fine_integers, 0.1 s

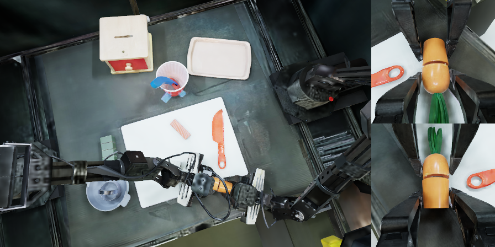R -217 -111 28, 37 61 -70, 85 -52 1, 36. L -193 -77 29, -44 -69 -58, -84 54 0, 39. Camera -120 -8 723, 19 -6 -98, -29 -96 0
-21659,-11120,2846,-22646,-12727,-9506,3589,-19348,-7694,2950,10780,-19636,5541,3860

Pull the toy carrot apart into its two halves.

-21677,-11153,2841,-22652,-12732,-9512,0,-19362,-7725,2947,10774,-19619,5547,0
